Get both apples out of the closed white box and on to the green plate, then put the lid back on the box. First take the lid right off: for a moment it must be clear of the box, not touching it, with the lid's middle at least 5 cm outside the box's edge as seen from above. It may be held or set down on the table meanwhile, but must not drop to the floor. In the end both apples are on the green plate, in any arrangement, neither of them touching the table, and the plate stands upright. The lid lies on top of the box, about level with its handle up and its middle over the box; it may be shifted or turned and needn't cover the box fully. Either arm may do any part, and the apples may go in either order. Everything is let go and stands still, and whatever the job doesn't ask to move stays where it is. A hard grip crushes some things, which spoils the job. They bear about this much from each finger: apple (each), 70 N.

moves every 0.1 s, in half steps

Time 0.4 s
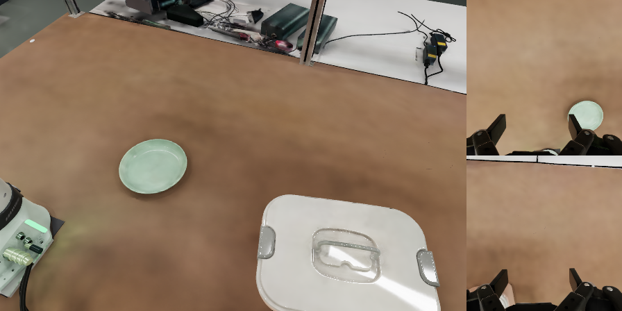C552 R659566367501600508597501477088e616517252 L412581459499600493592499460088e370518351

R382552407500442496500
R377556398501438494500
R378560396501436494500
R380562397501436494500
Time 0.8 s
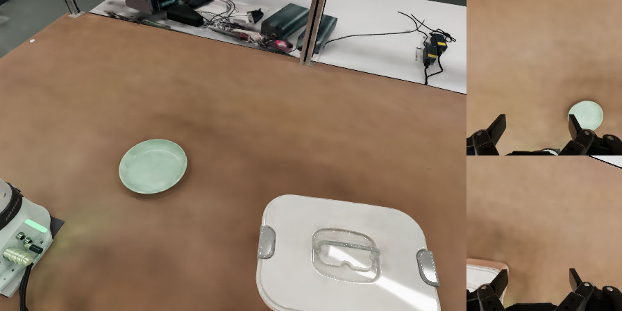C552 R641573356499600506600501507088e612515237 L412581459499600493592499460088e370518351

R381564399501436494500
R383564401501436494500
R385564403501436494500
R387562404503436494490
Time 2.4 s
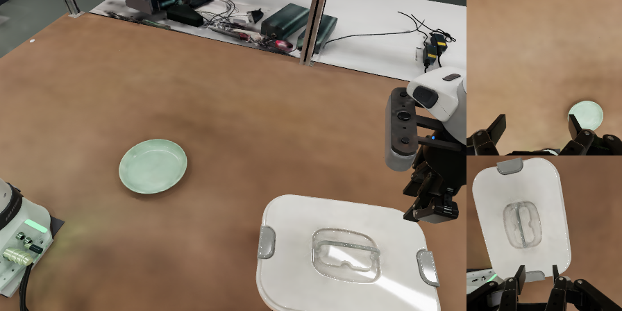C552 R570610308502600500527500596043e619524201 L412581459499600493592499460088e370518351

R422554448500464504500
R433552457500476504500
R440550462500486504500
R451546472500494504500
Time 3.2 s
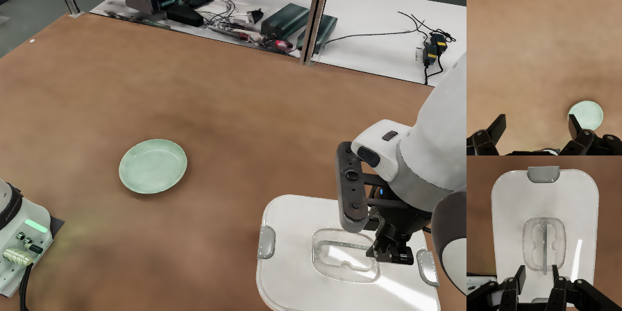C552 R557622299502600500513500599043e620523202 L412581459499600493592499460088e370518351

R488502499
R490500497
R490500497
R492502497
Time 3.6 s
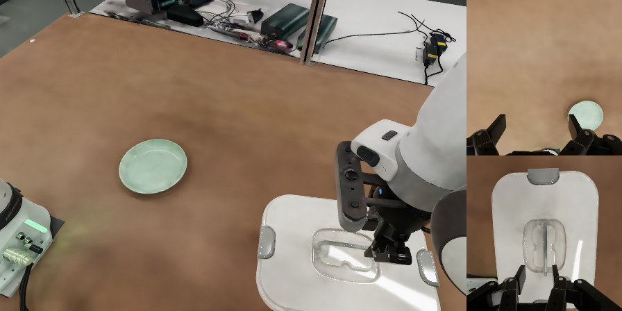C552 R557622299501600500514500599043e620523203 L412581459499600493592499460088e370518351

R494502497
hold
hold
hold
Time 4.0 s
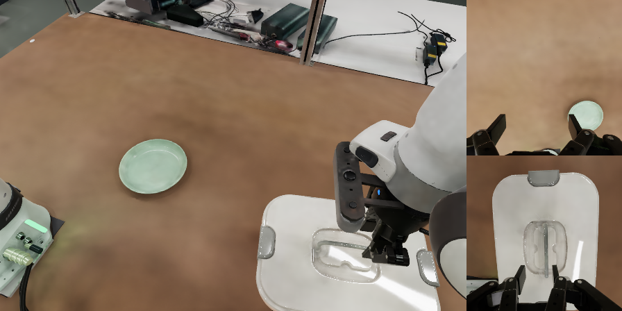C552 R556622299500600500514500599043e620523203 L412581459499600493592499460088e370518351

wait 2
R491518509
R482538518
R481558520
R484570518
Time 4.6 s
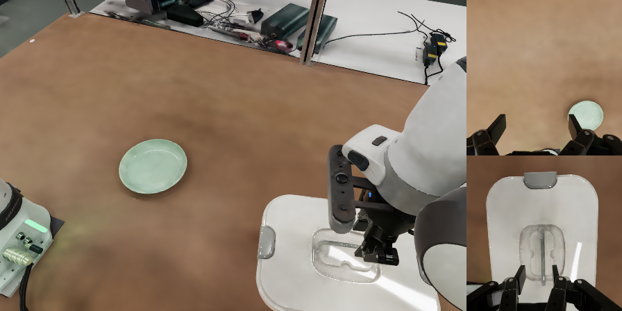C552 R554626301500600501514499599043e618522206 L412581459499600493592499460088e370518351

R491570511
R495564507
R498552504
R498542502
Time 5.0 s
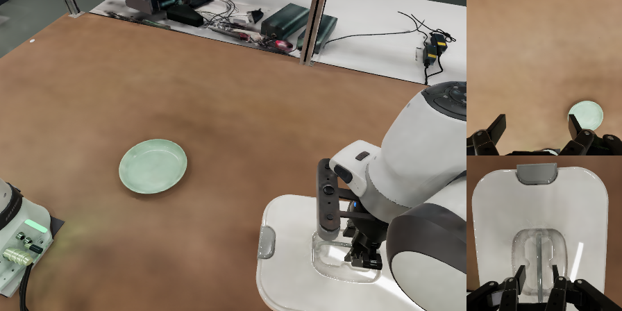C552 R553636302500600500514500599043e615519212 L412581459499600493592499460088e370518351

R500526502
R500512502
R500504502
hold
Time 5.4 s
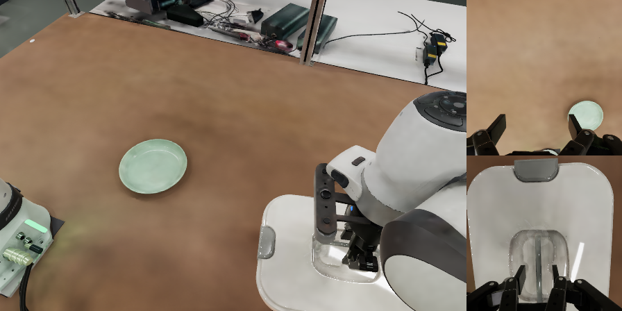C552 R553638302500600500514500599043e614518214 L412581459499600493592499460088e370518351

hold
hold
R500498502500502500460 L514506482
R500498502500502500460 L531510461
R500498502500502500461 L555518432500496498500
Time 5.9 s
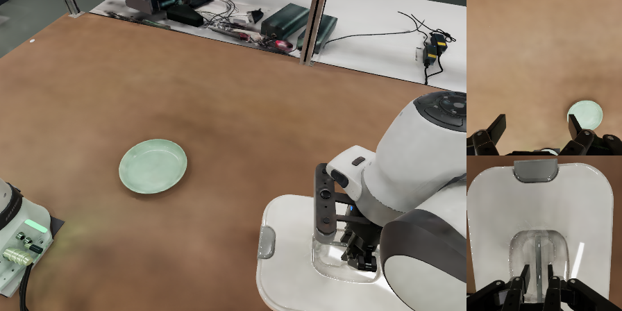C552 R553638302500600500515500599025e614518214 L414582457498600493592499460088e370518350

R502498502500500500471 L572524408502494498500
R502498502500500500480 L587528384502494496500
R502498502500500500490 L595530367505492495500
R502486500500500500493 L598532355505492493500
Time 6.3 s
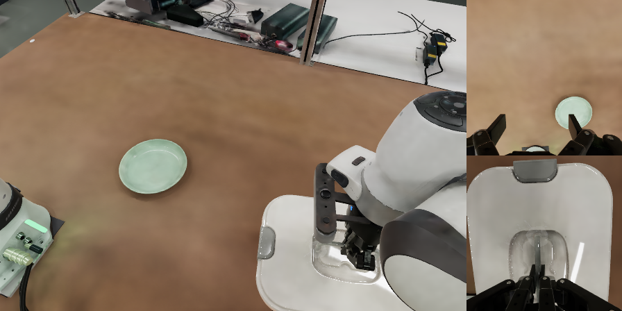C552 R553638302500600500515500599008e614518214 L427586443498600492592499461088e369516344

R500474500500498500493 L599534353505490493500
R503446504500498500493 L597536353505490493500
R507420507 L596538355503490492500
R536414535 L596540357503490492500
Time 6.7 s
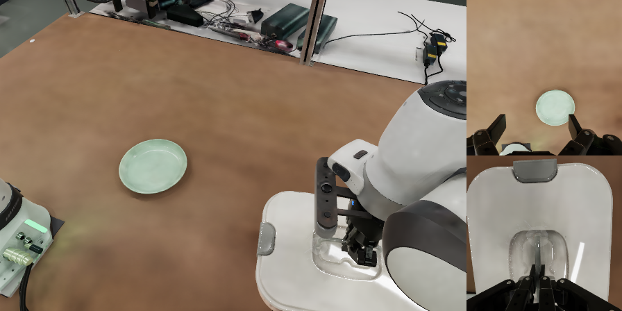C552 R553634303500600500516500599008e614519213 L444592422499600493593498464088e368515334

R565420560 L596538359503490492500
R601444593 L596538361503490494500
R623466612 L595536363503490494500
R632482623497496496493 L597536365503490492500
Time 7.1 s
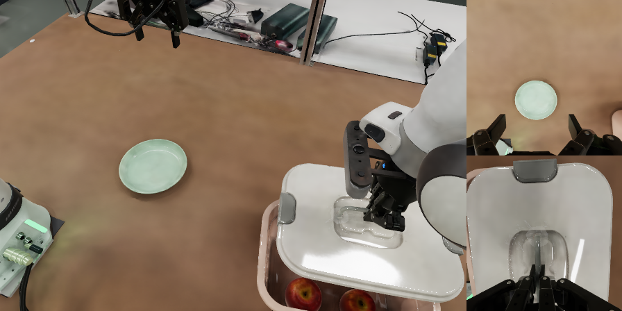C552 R565626316498600502517498599008e614519212 L459598401500600493594498467088e367515329

R630492627495494495493 L599536365503490492500
R625496630495494495493 L599534367503488492500
R620498636495494495493 L599534367503488492500
R616500635497494496493 L603534370503490492500
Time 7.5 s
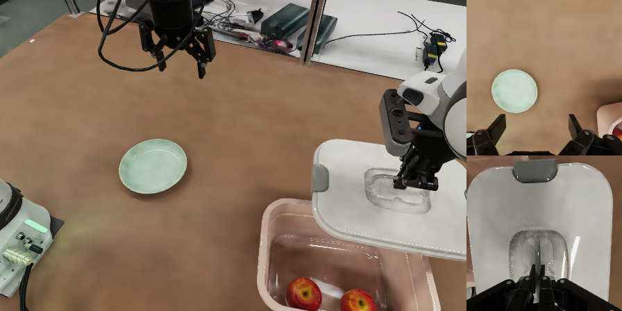C552 R584625332498600501517500599008e612516223 L474603381502600496595497470088e369515327

R612500635497494494493 L607538370501490494500
R605500626499494494493 L609540370499490494500
R598500619499492494493 L613540371499490494500
R590498608499492494493 L616538373499490494500
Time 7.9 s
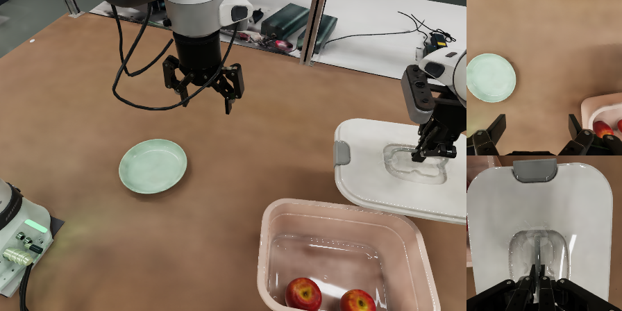C552 R598626349498600500517500599008e610515237 L488609360504600496596495473088e374515328

R585498599499492494493 L620534376499490496500
R576498588499494494493 L623532380500492496500
R571496579499494494493 L627532381500492496500
R562496566497494496493 L630534379500492496500
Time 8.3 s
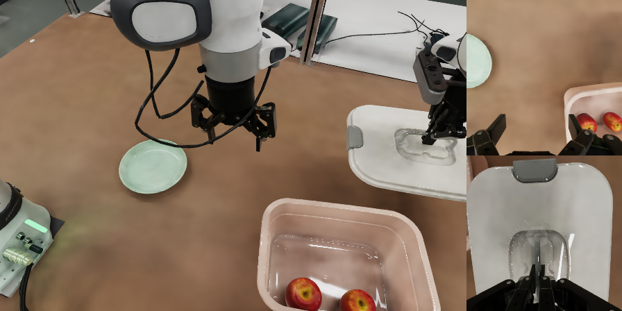C552 R608626360498600501517499599008e610516248 L503614341506600497597494477088e383518333

R555494557497494496493 L632534377499492496500
R540494539497494496493 L634536375499492496500
R523494523497494496493 L634536375499492496500
R513492510496494498493 L632534379499492496500
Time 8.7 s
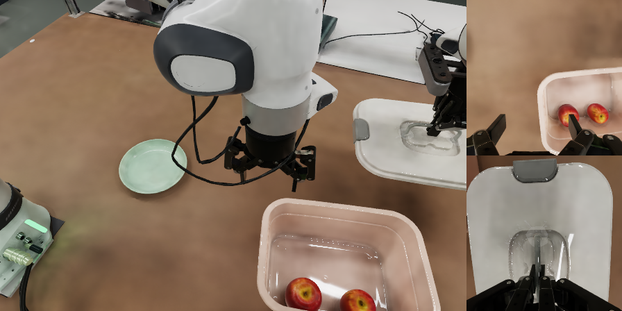C552 R613627366499600501517499599008e610517253 L516619324507600498597493479088e396522338

R510490503496494498493 L627534383499492496500
R510490501496494498493 L620532394498492498500
R510490501496494498493 L610530405500492498500
R508492501496496498493 L599526419500492500500
